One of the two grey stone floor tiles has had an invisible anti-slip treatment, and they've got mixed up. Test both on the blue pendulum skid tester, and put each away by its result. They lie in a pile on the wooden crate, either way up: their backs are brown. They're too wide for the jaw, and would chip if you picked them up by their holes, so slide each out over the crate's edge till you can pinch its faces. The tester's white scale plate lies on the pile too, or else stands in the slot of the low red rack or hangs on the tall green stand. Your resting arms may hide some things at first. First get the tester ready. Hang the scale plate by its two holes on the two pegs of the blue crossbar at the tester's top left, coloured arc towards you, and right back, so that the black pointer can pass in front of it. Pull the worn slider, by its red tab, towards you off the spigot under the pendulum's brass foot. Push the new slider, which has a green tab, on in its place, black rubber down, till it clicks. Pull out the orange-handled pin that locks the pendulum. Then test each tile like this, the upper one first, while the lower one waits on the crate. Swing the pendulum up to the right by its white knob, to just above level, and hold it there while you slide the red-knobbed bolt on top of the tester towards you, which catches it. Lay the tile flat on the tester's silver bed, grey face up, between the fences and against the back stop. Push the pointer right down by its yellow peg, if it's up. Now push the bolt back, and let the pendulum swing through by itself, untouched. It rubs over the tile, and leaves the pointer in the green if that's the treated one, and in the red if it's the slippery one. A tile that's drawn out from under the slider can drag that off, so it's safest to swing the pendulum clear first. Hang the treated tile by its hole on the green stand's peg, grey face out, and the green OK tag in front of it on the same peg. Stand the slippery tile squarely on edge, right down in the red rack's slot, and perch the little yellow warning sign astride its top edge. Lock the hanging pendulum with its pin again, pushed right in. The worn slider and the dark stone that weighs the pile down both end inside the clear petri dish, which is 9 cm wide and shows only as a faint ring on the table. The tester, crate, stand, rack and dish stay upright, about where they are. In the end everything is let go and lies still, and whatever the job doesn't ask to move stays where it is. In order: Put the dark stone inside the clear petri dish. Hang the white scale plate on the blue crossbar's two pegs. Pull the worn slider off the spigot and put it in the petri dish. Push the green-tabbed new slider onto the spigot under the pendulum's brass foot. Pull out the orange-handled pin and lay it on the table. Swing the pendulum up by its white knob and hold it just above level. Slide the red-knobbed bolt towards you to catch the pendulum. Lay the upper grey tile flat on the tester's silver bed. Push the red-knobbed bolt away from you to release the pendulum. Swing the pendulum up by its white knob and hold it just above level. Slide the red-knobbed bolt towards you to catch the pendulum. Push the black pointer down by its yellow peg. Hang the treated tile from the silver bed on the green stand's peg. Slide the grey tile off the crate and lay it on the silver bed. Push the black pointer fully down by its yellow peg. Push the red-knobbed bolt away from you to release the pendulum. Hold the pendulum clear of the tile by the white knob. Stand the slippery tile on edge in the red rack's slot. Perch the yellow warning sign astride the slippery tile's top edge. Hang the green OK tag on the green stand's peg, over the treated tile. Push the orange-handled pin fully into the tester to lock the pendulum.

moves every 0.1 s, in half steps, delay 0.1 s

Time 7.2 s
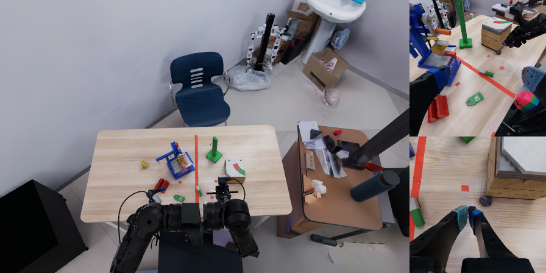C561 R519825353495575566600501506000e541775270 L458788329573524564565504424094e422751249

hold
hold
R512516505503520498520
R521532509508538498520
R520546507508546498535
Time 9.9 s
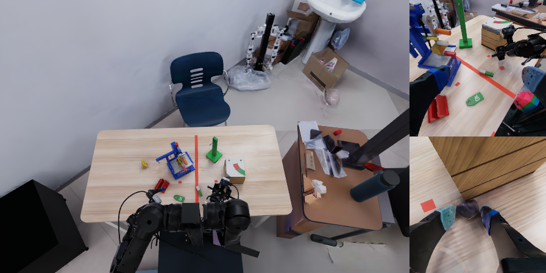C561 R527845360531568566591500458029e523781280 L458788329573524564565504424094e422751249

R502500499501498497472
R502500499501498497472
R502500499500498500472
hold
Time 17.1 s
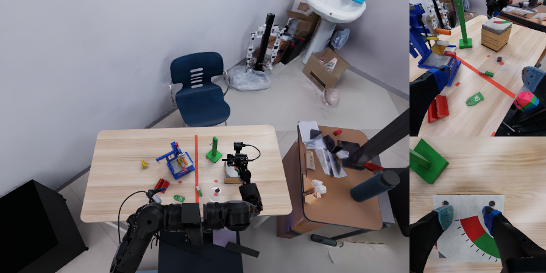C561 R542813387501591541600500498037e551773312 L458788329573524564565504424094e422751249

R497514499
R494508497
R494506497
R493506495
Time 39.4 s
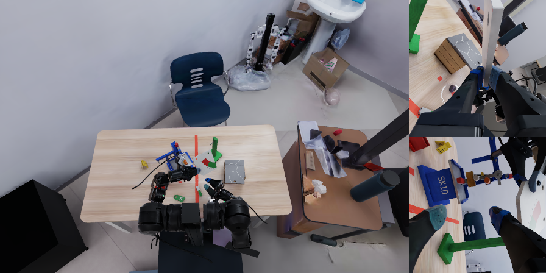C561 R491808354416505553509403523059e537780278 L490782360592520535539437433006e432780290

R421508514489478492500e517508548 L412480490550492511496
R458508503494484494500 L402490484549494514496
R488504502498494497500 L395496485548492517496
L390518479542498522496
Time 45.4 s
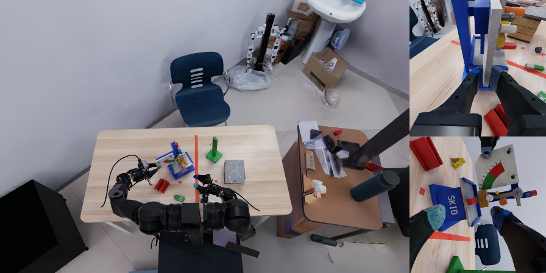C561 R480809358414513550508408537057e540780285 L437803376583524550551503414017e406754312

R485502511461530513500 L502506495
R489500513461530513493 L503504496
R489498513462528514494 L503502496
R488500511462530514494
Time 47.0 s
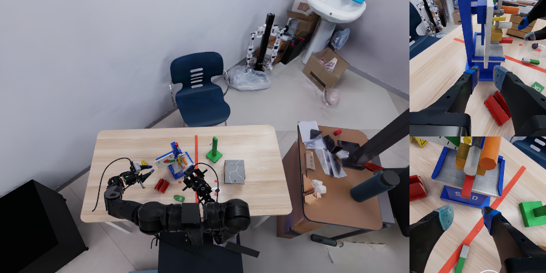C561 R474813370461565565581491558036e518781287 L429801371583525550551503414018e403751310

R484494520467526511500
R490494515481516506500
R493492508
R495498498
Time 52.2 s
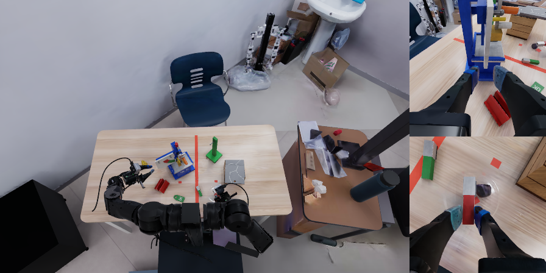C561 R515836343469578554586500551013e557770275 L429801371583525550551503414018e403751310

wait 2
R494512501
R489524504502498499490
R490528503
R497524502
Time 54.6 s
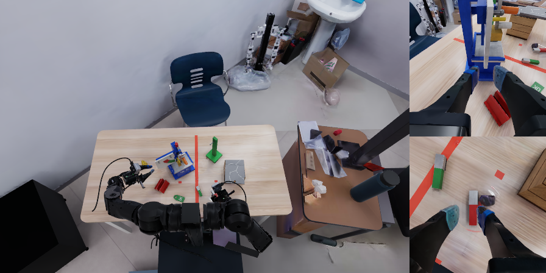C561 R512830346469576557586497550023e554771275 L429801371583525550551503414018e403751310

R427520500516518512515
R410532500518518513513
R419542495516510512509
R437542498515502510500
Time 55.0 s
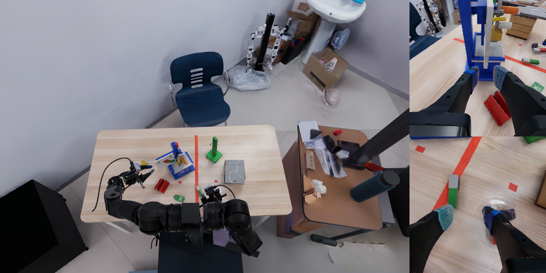C561 R495835346469565569591500541039e545775273 L429801371583525550551503414018e403751310

R471530498508498502500
R494514497
hold
hold
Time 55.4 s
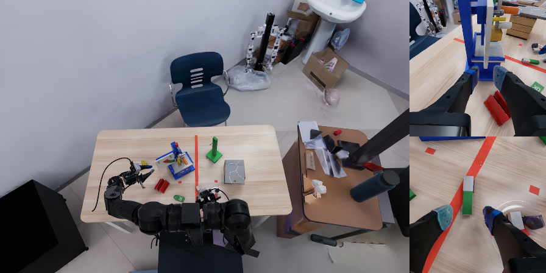C561 R492839346468562571591499541039e539778274 L429801371583525550551503414018e403751310

hold
R492512511501502502500
R485522522
R486530519
R491532509
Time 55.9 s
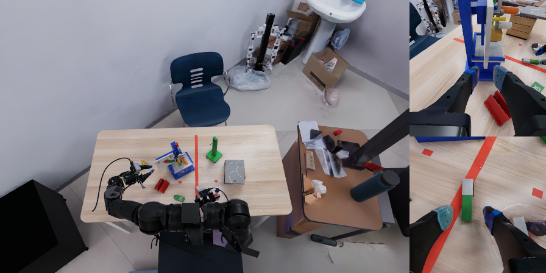C561 R491843349469561573592499540039e536779277 L429801371583525550551503414018e403751310

R497522499499500498461
R499510498500500500461
R499502498498500501475
R499502498498500501487
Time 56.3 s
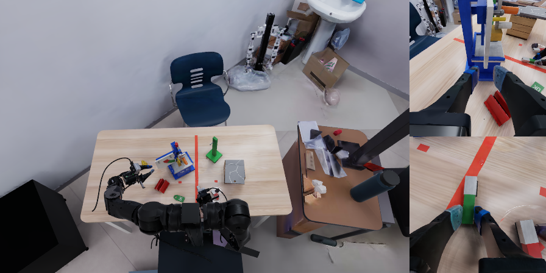C561 R490844349469561573591498540014e535780278 L429801371583525550551503414018e403751310

R500500500500500500487
R500502500500500500487
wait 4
R500478500 L504506479498496492507
R500454500 L509512458496490484507
R485438511503498505490 L525524434491484475517
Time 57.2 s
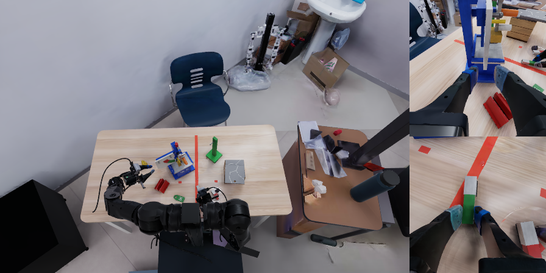C561 R489840350468561573592500540014e535780278 L430802368583521552554499416025e402751307

R479442516506494506490 L535524428492480470514
R465432536503488505490 L553526439496480468527e505534447
R458424548498484501490 L558524456500480470520e517546452
R453410563494486494490 L560524485507480476514
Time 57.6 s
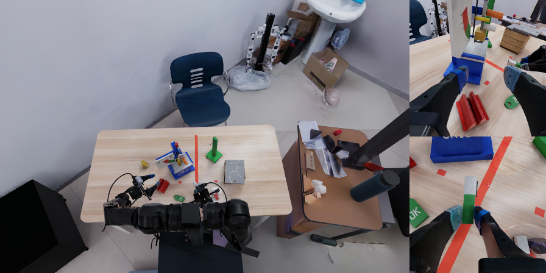C561 R483828356463564567589502546014e535781282 L439807356576505565564485425057e404758300

R453410560488490486490 L563528502512482480500
R454428553490494490490 L549526523514486483500
R459446550497496495490 L534528532512488489500
R475480537e488502557 L513518523508492498500
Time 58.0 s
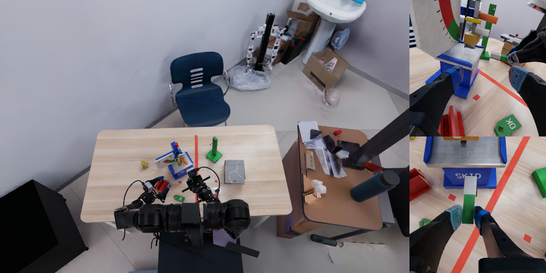C561 R476817365465571561587500549014e532782292 L449812359570492571569483429060e410766298

R479494532e498498549 L503504510e516514496
R490500519 L495498503e503504489
R502502508 L496502500
L500506496
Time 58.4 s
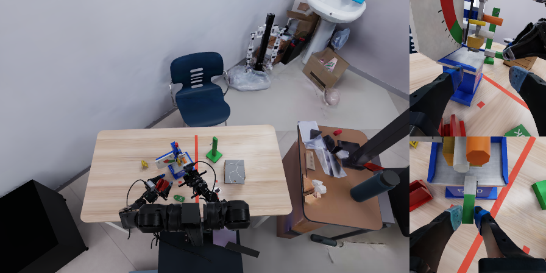C561 R473816369465571561586499551014e530782298 L449811361569490571570486430060e413769299

L500504496
hold
hold
hold
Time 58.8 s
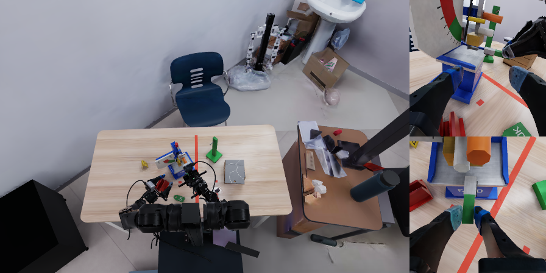C561 R473816369465571561586499551014e530782298 L449812360569490571570485430060e413769299

hold
hold
R494502501499498503490
R487504505498494505490
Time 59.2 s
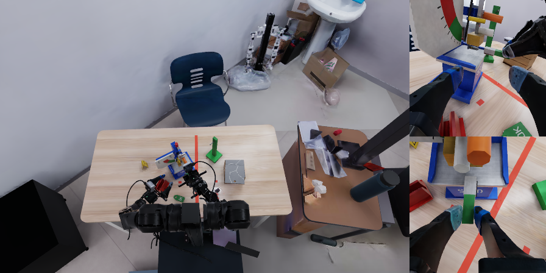C561 R472816368463571561586501551014e530782299 L449812360569490571570485430060e413769299

R489504509500494504490
R491500512
R496498509e508498518
R496498505e509498516
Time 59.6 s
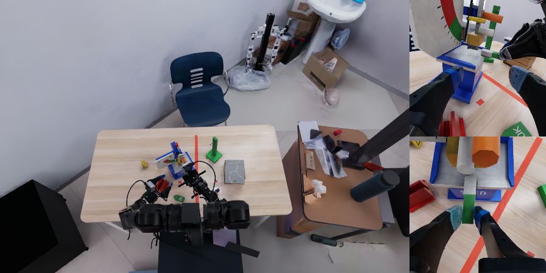C561 R471817370461570560585503553014e530782300 L449812360569490571570485430060e413769299

R498496505
hold
hold
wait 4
R499500503497500499490
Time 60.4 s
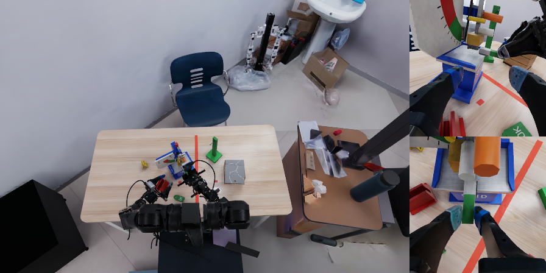C561 R471816370461570560585502553014e530782302 L449812360569490571570485430060e413769299

R498500505
R497498504
hold
R497500502
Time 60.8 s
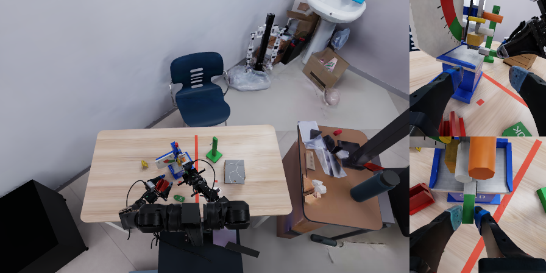C561 R471817371462570560585501553014e531782303 L449812360569490571570485430060e413769299

R494500506
R493500508e504496523
R489498509e505494525
R491494512
R493492516
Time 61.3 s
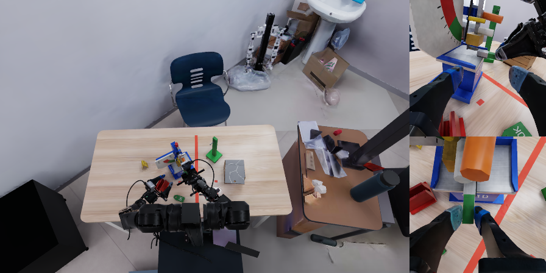C561 R470818371461572557584503554014e531781305 L449812360569490571570485430060e413769299

R494492515
R494490515
R493488513
R493488513
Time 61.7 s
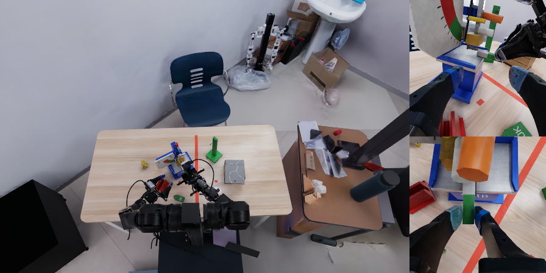C561 R470818371461573557584503554014e531781306 L449812360569490571570485430060e413769299

R493488513
R495488512
R495488512
R493488513
R493486513
R495488512
R495488512
R493486513
R495488512
R497488506
R501490502
R506494494
R505494488
R503496489e514498501
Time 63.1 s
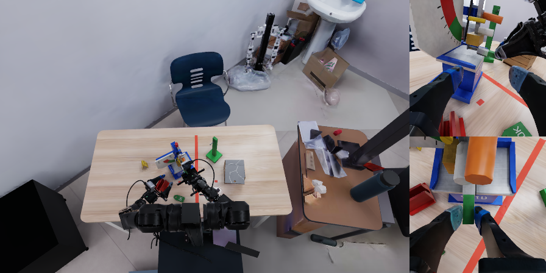C561 R471817371461570559585502553014e532781305 L449812360569490571570485430060e413769299

R502496492e513496507
R500496496
R498494501
hold
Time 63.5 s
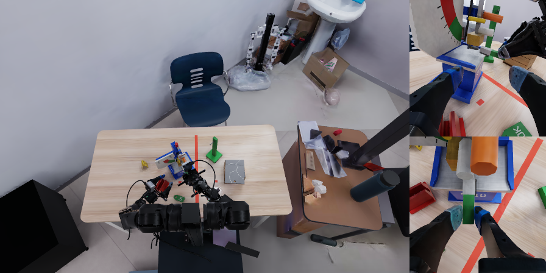C561 R471817370461570559585502553014e533781306 L449812360569490571570485430060e413769299

hold
R499498498492504493490
R499498498484506488490
R493492504490504494490
R489492509
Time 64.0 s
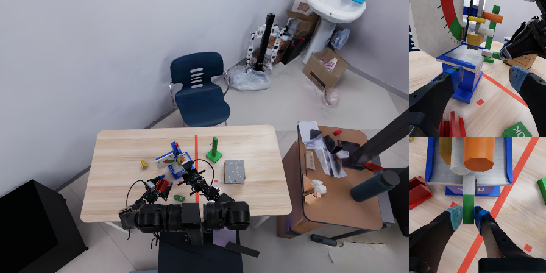C561 R471816370466576555586502551014e532781307 L449812360569490571570485430060e413769299

R495500503
hold
hold
hold
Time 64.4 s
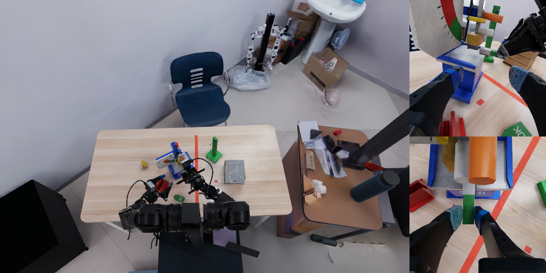C561 R471816370466576555586502551014e531780308 L449812360569490571570485430060e413769299

hold
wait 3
R501498502
R499498503
R497498506
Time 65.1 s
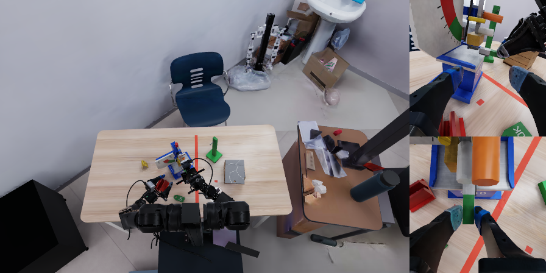C561 R470816371466576555586502551014e531780309 L449812360569490571570485430060e413769299

R496498505
R497500506
R497500506
R496500505e503496514
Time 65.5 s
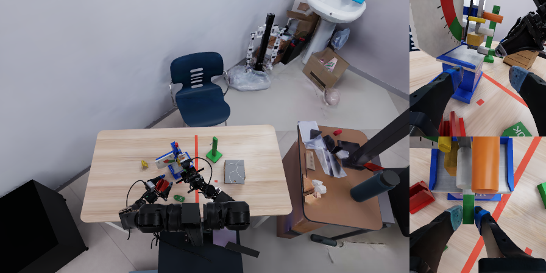C561 R470816372467577555587502550014e530780310 L449812360569490571570485430060e413769299

Re504496511
hold
hold
hold
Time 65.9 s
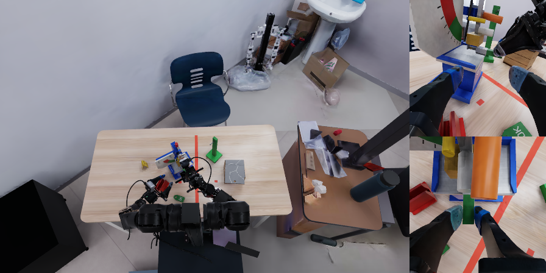C561 R469816372466577554586502550014e530780311 L449812360569490571570485430060e413769299

hold
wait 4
R499500503
R497500506
R494498510
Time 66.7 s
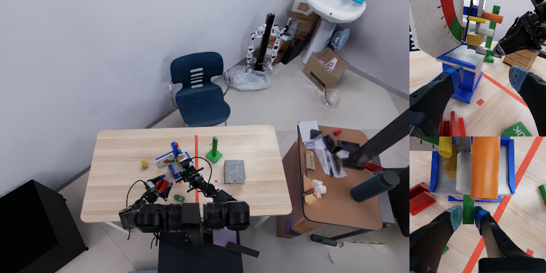C561 R470816372467577555586502550014e530780311 L449812360569490571570485430060e413769299

R494498510
R491500509
R489500509
R490498508
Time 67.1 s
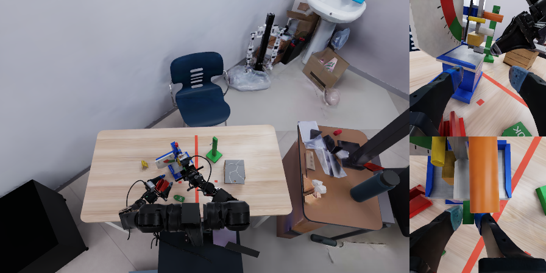C561 R469816375467576556587501550014e530779313 L449812360569490571570485430060e413769299

R490500508e499492519
R490500508e499492519
R494498510
R497500506
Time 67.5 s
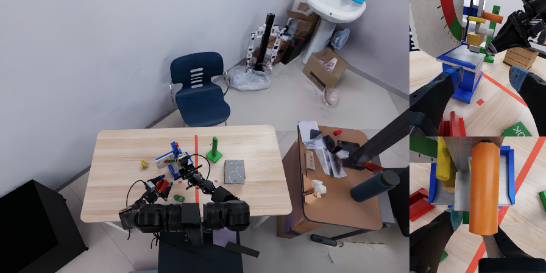C561 R468816376467577555586502551014e529778315 L449812360569490571570485430060e413769299

hold
hold
hold
hold
hold
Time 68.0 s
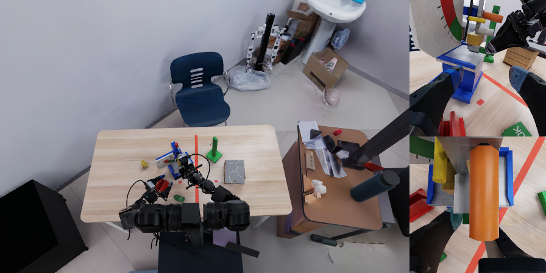C561 R467816376466577555586502551014e529778316 L449812360569490571570485430060e413769299

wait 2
R499500503
hold
R500498504502500499514
R500500504502500499514
R499500503502500499512
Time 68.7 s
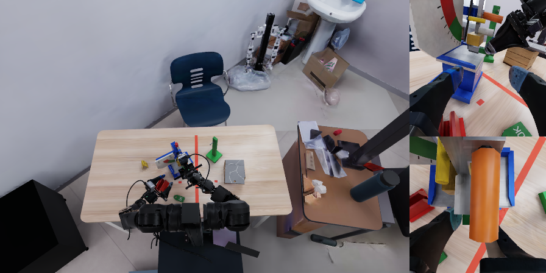C561 R467816377467576556586501550025e529778316 L449812360569490571570485430060e413769299

R500504496
R500504496
R500502496
R500502496
R507484484
R517466472
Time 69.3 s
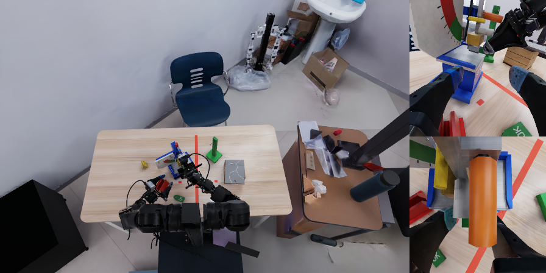C561 R467815376466576555586501551026e531778315 L449812360569490571570485430060e413769299

R531452462507494505500
R547454453511488508500
R548448462515488510505
R539440476518492511505
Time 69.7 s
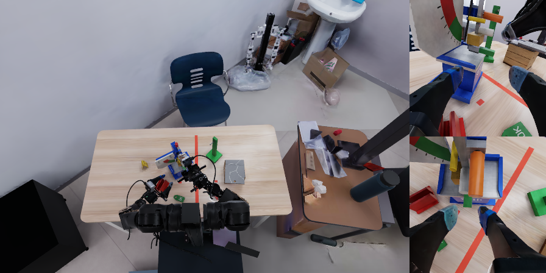C561 R474805369460571558583501556028e539778312 L449812360569490571570485430060e413769299

R519442501517500509500
R503452514514506508500
R485468531513510507500
R470476540513512507500e450512505
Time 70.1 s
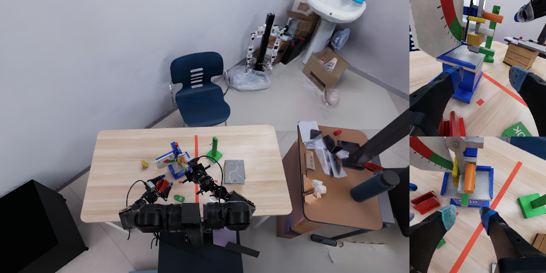C561 R476796371458562566584500554030e543778310 L449812360569490571570485430060e413769299

R477488529509508504500e462510501
R491500509
R503508498
R503506498
